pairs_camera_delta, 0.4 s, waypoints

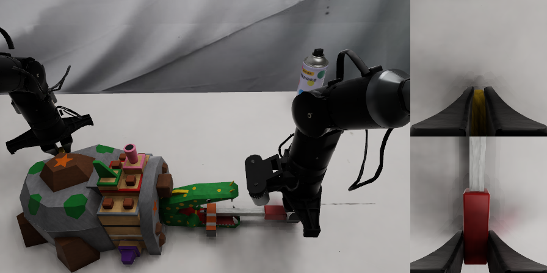R 156 136 495, 4 74 67, 3 -67 74, 20. L -325 37 626, -6 65 76, 84 -37 39, 10. Camera 471, -5 -73 -68

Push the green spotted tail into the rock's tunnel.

R: position x=-18 y=-3 z=+2 rotation rx=-0.2 ry=+0.7 rz=+0.2 grip=-11 | L: position x=-16 y=-16 z=+15 rotation rx=+1.5 ry=-0.2 rz=-1.2 grip=-10
